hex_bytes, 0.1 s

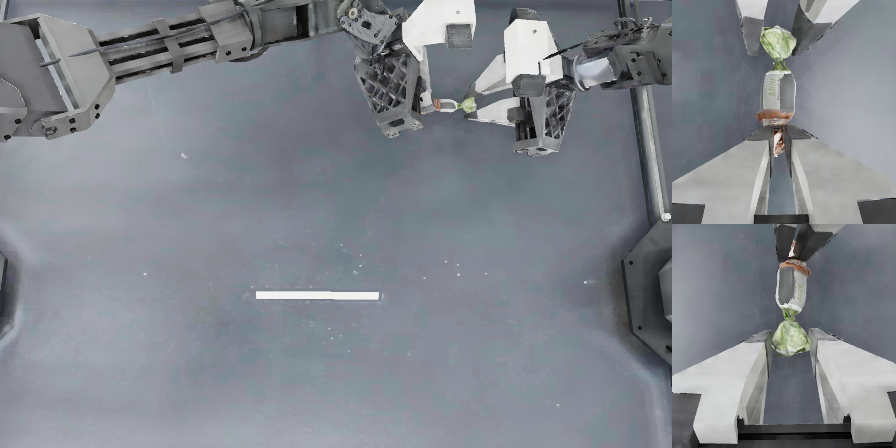R 183 759 374, -68 73 8, -3 -14 99, 20. L 120 759 374, 56 82 -14, -1 -16 -99, 6. Camera 810, 2 96 28, 100 -2 0

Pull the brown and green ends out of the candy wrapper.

7FE7FD7FB800800800C1C800800800800800800F8E
